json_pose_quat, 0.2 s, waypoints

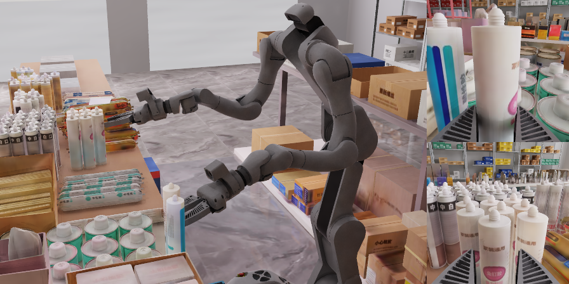R 727 -286 183, 92 -30 -27, -31 -95 0, 54. L 640 493 120, 91 31 -27, 33 -95 0, 47. Base. Camera 916 1750 825, -28 -90 -34, -95 30 0
{"right": {"position": [0.727, -0.286, 0.183], "rotation": [0.095, 0.786, -0.124, 0.598], "gripper": 0.054}, "left": {"position": [0.640, 0.493, 0.120], "rotation": [0.100, -0.787, -0.132, -0.595], "gripper": 0.047}, "base": [0.000, 0.000, 0.000]}

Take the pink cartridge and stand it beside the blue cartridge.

{"right": {"position": [0.733, -0.285, 0.182], "rotation": [0.095, 0.785, -0.124, 0.599], "gripper": 0.055}, "left": {"position": [0.642, 0.494, 0.119], "gripper": 0.033}}
